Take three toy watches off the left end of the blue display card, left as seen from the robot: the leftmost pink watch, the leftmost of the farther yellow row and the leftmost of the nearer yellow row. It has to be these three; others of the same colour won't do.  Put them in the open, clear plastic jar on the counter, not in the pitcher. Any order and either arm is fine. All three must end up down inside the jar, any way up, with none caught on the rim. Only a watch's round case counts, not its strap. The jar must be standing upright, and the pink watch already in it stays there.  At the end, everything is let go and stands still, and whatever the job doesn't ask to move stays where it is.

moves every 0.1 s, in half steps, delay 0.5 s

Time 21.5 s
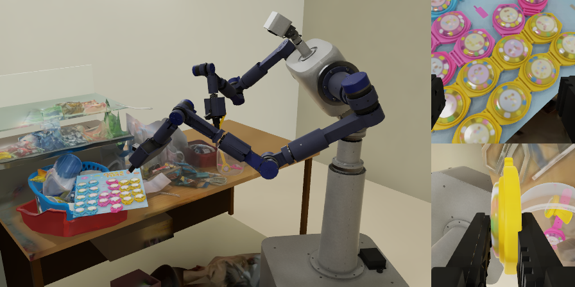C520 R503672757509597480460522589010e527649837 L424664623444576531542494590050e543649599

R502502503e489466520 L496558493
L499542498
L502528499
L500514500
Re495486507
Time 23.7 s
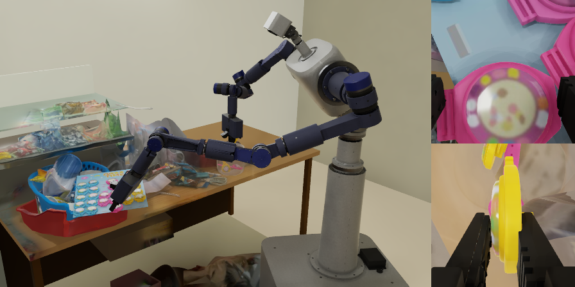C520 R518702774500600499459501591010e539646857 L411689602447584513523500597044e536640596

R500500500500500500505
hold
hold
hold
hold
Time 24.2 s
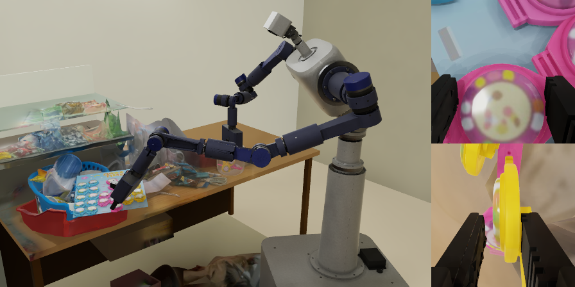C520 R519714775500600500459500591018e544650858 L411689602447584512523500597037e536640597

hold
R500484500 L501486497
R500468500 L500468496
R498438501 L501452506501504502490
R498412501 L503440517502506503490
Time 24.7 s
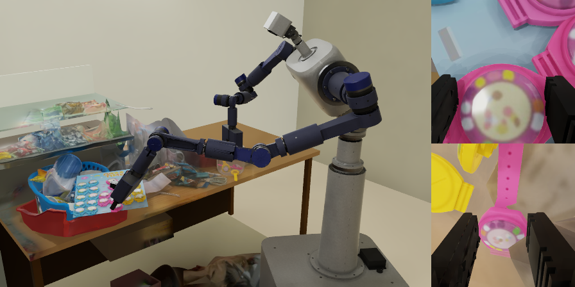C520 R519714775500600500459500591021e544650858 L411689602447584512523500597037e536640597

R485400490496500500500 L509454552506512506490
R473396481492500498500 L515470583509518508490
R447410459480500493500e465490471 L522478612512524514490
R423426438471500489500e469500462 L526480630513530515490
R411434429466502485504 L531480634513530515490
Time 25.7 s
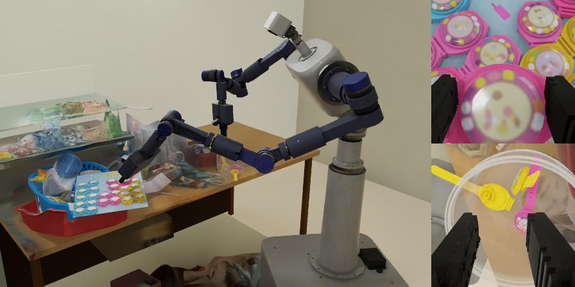C520 R506680765508598483459519589022e531643850 L416674629442575533545496589037e541648602

R407434422462502482500e460486406 L579482614515530514490
R408436419462500482500 L588484609512530514490
R417444423466500485505 L588484606512528514490
R426448427470502487505 L593484606515526514490
R457478428479500491500 L582486591511524512490
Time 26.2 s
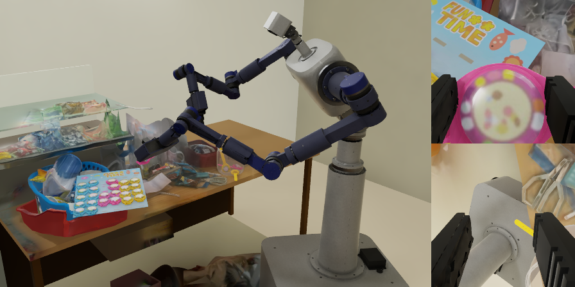C520 R480663744522584451465554577028e520640833 L429667664445560558569494572037e550658613

R484506424487500494500 L571490579510522510490
R504522435494500497500 L548492556508514507490
R517532449 L532494535505508504490
R515526466 L514498517
R510518478 L503500505
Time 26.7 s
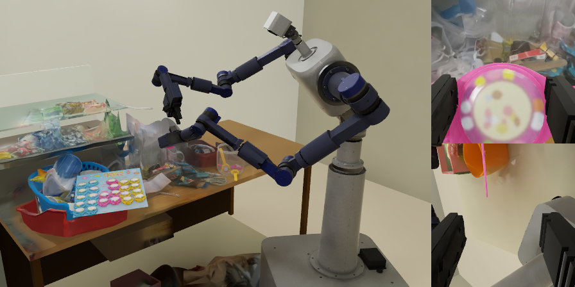C520 R458649724531561427475579556033e510633811 L452662694456544578586498550037e562667622

R506508490
hold
hold
hold
R503514489501500497500
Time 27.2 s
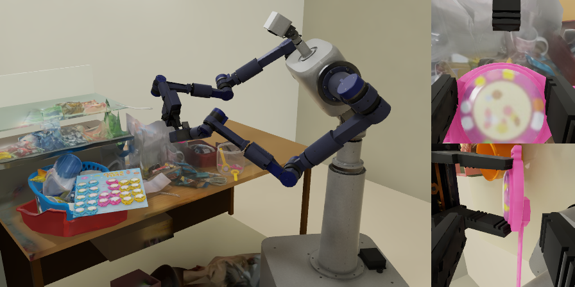C520 R459654711533557425476582552033e511634802 L462660704462538584591501541037e567670626

R506526478
R510526473
R512524472
R507514484500498500466
R502504496500498500466
R500500500500500500480
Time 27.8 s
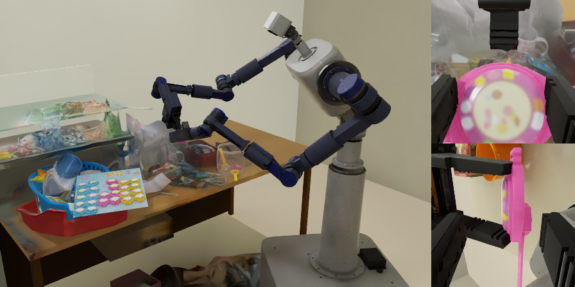C520 R460657708533557425477582552033e511635800 L462660705462538584591501541037e567670626

R500498500500500500490
R500500500500500500490
R500500500500500500490
hold
hold
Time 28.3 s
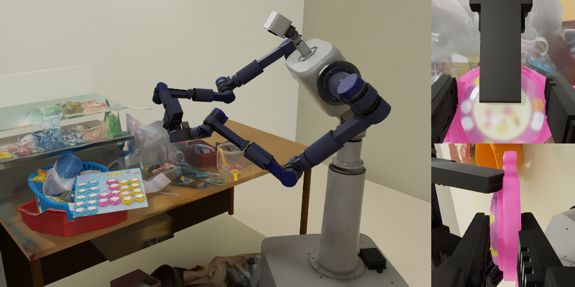C520 R462661704534557425477582552010e512636798 L462660705462538584591501541037e567670626

hold
hold
L500500500500500500516
L500500500500500500516
L500500500500500500511
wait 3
L505494485
L514488471
R495492512 L524480449
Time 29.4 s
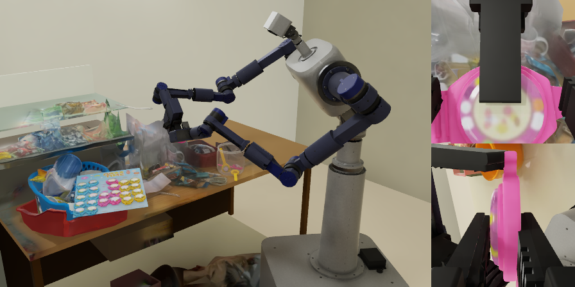C520 R462661704534557425477582552010e512636798 L462660705462538584591501541052e567670626

R490484522 L529470430
R495480544504500502490 L532468424
R504478564509500504490 L532470424
R531498574519500510490 L523478443
R557518580529500514490 L516484463
R576532588534500515490 L508492482
R584538590535500517490 L501500495
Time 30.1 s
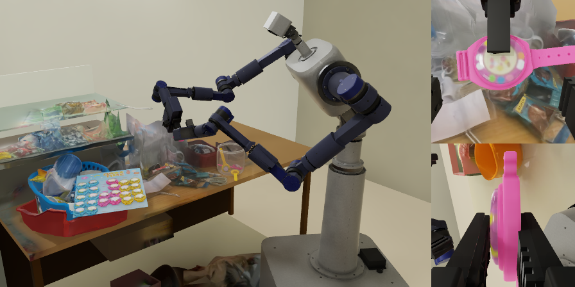C520 R461659707534558426476582553010e512636800 L468654693462538584591501541052e569672621

R585540592538500518490e536528576
R585538592539500519490e534520568
R587538591539498519490
R588538593538498518490
R587536591538500518490
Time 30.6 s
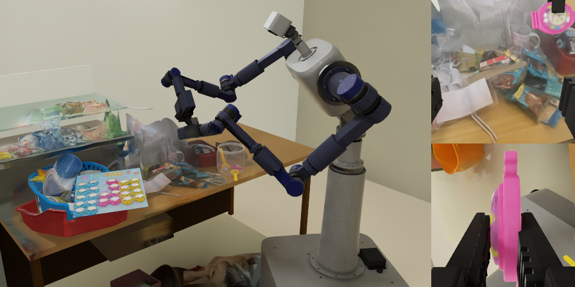C520 R474660728526576441469565569010e516641819 L472649682462538584591501541052e570674615

R586534589538500518490
R572530578531500514490
R561524566526500513490
R542518545518500508490e503478530
R529512527512498505490e498472524
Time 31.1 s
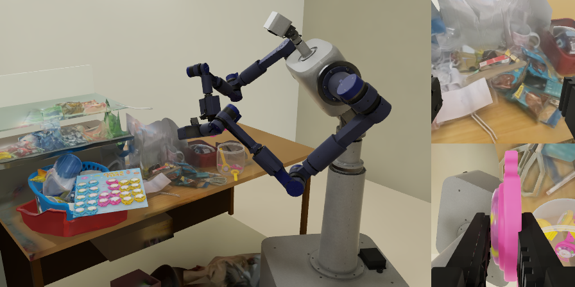C520 R498670752511596473460530587010e524644838 L472649682462538584591501541052e570674615

R512504514506498503490
hold
hold
hold
hold
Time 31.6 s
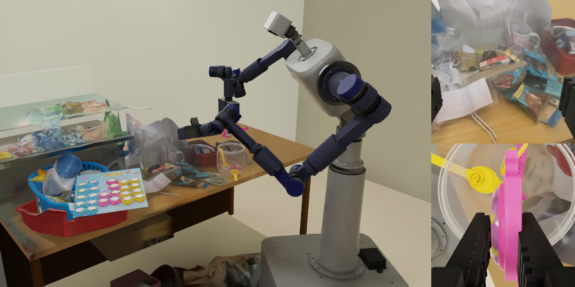C520 R515678770501600498459502591010e529642848 L472649682462538584591501541052e570674615

R505514504
R510528506
R516558507
R519580510499502498490
R514592508e541526523
R504598502
R503590501
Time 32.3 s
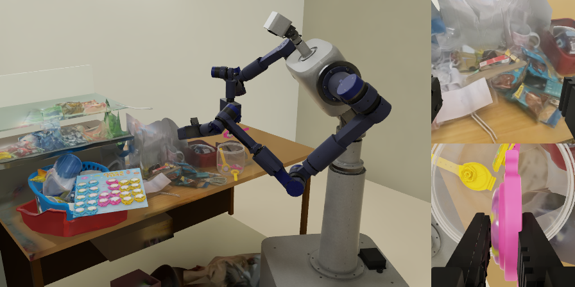C520 R516680771500600499459501591010e530641851 L472649682462538584591501541052e570674615

R504578502
R503558501
R503538501
R500518500500500500514
R500504500500498500511
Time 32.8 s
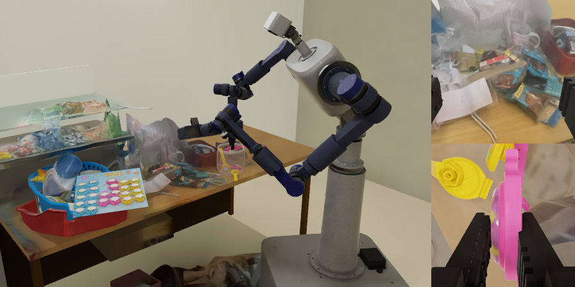C520 R518702772500600499459501591010e539647855 L472649682462538584591501541052e570674615

R500500500500498500505e504508495
Re504508495
hold
hold
hold
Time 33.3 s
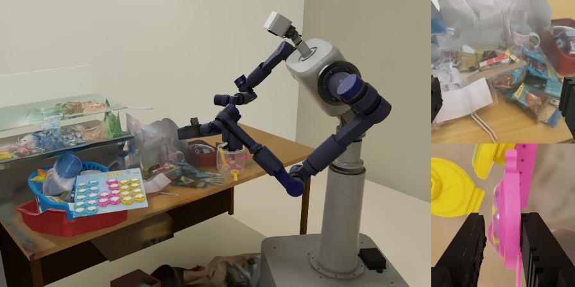C520 R519713773500600499459501591019e544651856 L472649682462538584591501541052e570674615

hold
R500484500
R500468500
R500436500
R500408500
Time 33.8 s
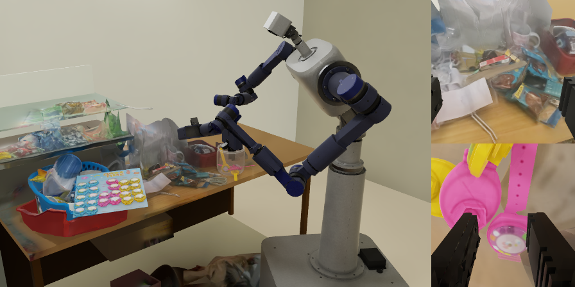C520 R519714773500600499459501591021e544651856 L472649682462538584591501541052e570674615

R485392495502500499511
R472382488503500501511e443474461
R460394482499500503524e441468458
R454412476498500501520
R464438481500500500516
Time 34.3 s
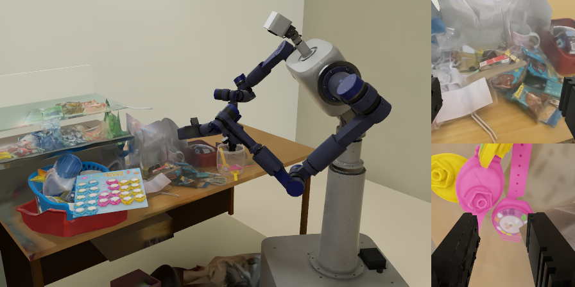C520 R519703773500600499459501591021e540649855 L472649682462538584591501541052e570674615

R477460488500500500508
R488480495e483470503
R497494499e491476512
hold
hold
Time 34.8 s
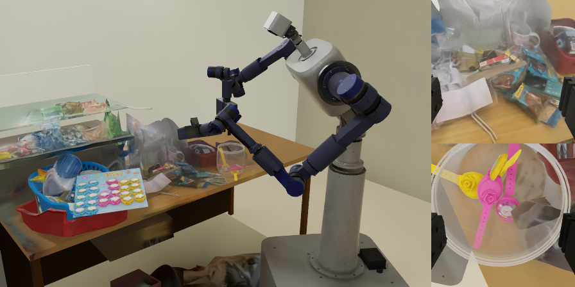C520 R510677769500600500459500591054e527641847 L472649682462538584591501541052e570674615

hold
hold
hold
hold
hold
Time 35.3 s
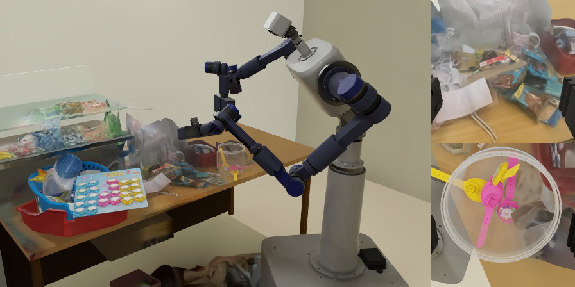C520 R509673768500600500459500591059e523636845 L472649682462538584591501541052e570674615

hold
hold
hold
hold
hold
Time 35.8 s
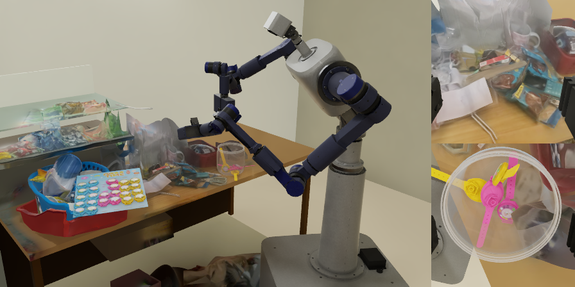C520 R509673768500600500459500591059e523636845 L472649682462538584591501541052e570674615

hold
hold
hold
hold
hold
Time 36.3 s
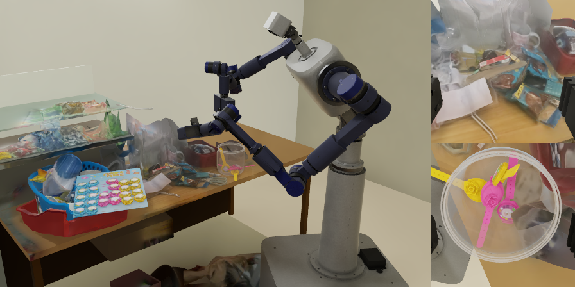C520 R508673768500600500459500591059e523636845 L472649682462538584591501541052e570674615

done
